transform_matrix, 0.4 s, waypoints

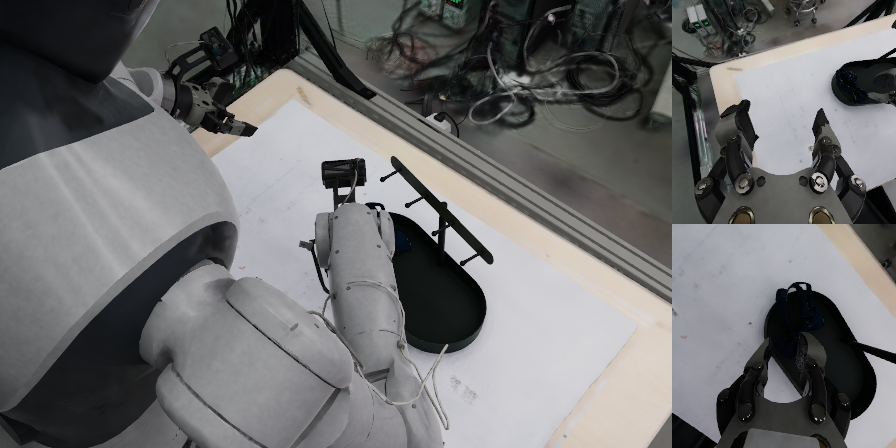R 456 32 87, 50 37 -79, 69 -71 10, 35. L 446 293 201, 76 -26 -60, -31 -95 2, 78. Camera -183 -491 1186, 45 41 -79, 67 -74 0
right matrix: 0.524 0.692 0.496 0.456 0.594 -0.715 0.368 0.032 0.610 0.102 -0.786 0.087; gripper: 0.035
left matrix: 0.572 -0.309 0.760 0.446 -0.168 -0.951 -0.260 0.293 0.803 0.021 -0.596 0.201; gripper: 0.078

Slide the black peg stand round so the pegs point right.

right matrix: 0.675 0.316 0.667 0.426 0.287 -0.945 0.158 -0.042 0.680 0.085 -0.728 0.093
left matrix: 0.602 -0.370 0.708 0.422 -0.227 -0.929 -0.293 0.201 0.766 0.016 -0.643 0.211; gripper: 0.040
